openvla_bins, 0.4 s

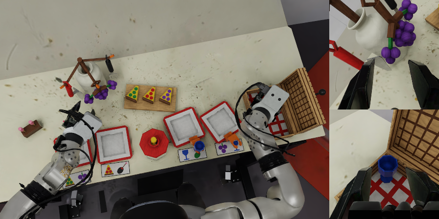R 316 -40 909, 52 -52 67, 80 57 -18, 41. L -220 -4 862, 12 -75 65, 70 53 48, 39. Camera 935, 0 -29 -96

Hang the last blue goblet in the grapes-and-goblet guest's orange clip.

132 124 136 130 128 128 130 128 128 128 128 128 128 131
